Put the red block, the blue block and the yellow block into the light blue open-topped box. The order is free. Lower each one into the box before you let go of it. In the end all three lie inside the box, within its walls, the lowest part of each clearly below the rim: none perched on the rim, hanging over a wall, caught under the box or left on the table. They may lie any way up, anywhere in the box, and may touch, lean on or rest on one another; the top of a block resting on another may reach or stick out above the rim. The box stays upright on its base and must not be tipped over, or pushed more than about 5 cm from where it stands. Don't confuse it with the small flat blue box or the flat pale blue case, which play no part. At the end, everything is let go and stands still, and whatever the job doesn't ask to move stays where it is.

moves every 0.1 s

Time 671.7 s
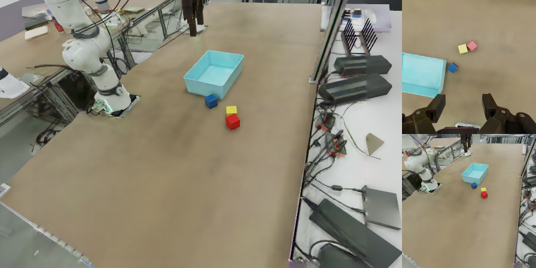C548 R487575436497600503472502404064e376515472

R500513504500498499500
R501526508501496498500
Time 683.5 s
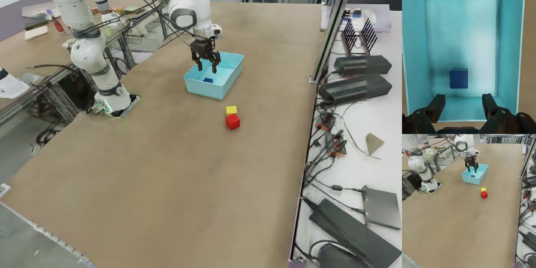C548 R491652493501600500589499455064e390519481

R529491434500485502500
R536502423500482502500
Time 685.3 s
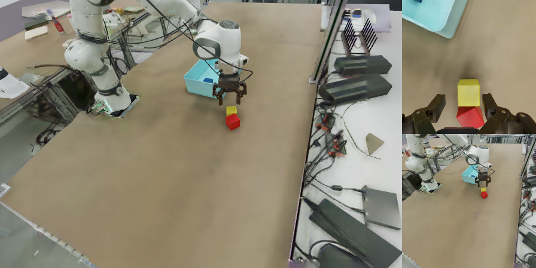C548 R514665439500600500600500495064e414536465

R504506497
R502502498
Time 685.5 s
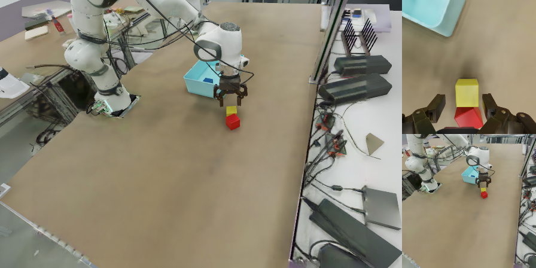C548 R515667439500600500600500496064e415537464

hold
R500497501
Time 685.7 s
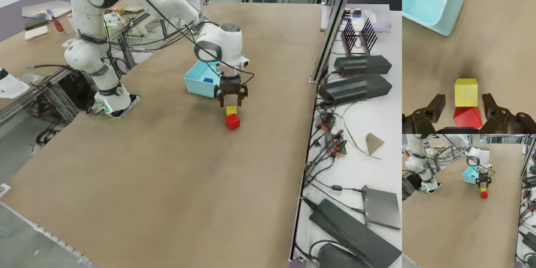C548 R516667438500600500600500496064e416537464

R499497501
R498498502
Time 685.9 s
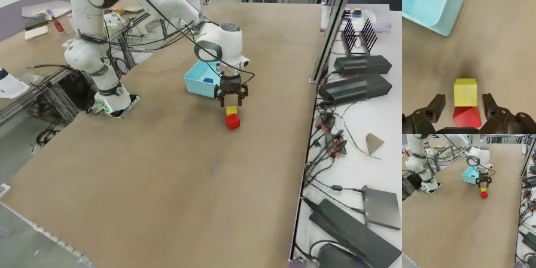C548 R516667438500600500600500496064e416537464

R498499501
R497499501
R497499501
R497499501
R497499501
R500504495
R503509489
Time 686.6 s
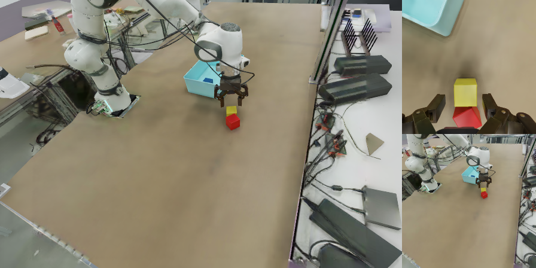C548 R516667438500600500600500496064e416537464

R503518489
R504527492
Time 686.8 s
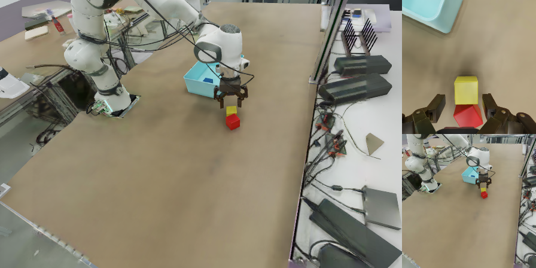C548 R515668436500600500600500495064e416538463

R505533496
R506536499
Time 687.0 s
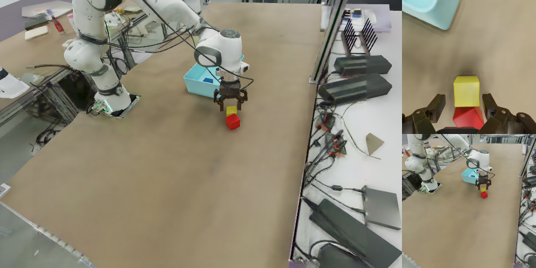C548 R515672436500600500600500495064e417539463

R507530499
R507524499
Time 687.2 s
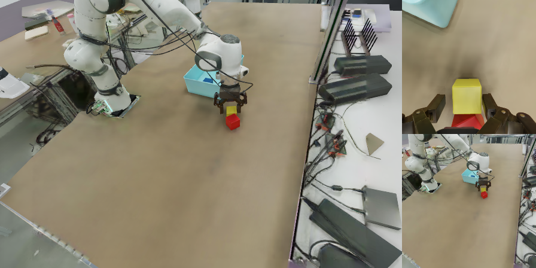C548 R515677436500600500600500495064e419541462

R508515498
R508509498
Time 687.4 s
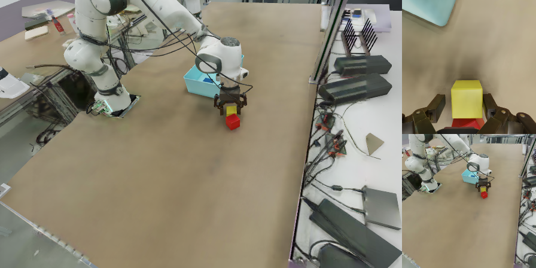C548 R515678436499600500600501495064e420542462

R508505498
R507504498
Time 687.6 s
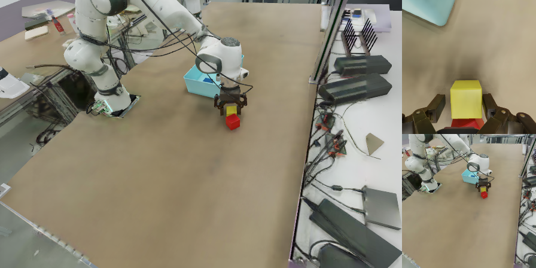C548 R515678436500600500600500495064e420542462

R507505498500500500460
R506505498500500500460
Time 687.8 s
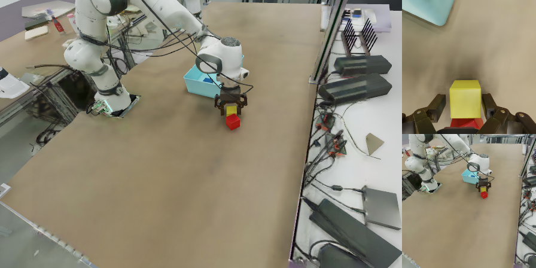C548 R515678436500600500600500495059e420543462

R505505498500500500460
R504504499500500500460
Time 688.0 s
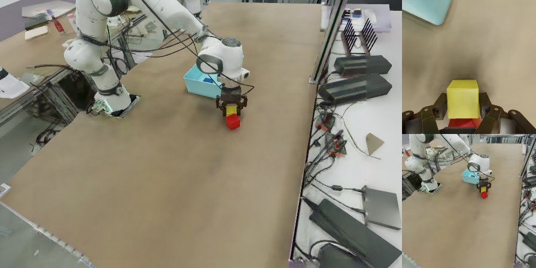C548 R516679436500600500600500495051e421543462

R502504499500500500460
R502504499500500500460
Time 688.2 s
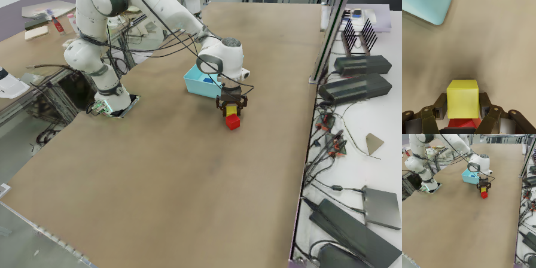C548 R516679436500600500600500495050e421543462

R502504499500500500460
R502504499
R502503499
R502503499
R502503499
R502503499
R502503499
R502503499
R502503499
R502503499
R502503499
R502503499
R502503499
R502503499
R502503499
R502503499
R502503499
R502503499
R502490500
R502477500
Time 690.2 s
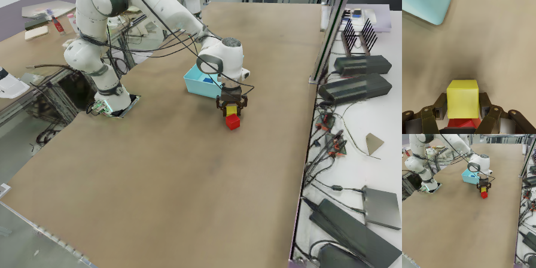C548 R517678436500600500600500495050e421543462

R499454505500502501490
R495432510500504501490
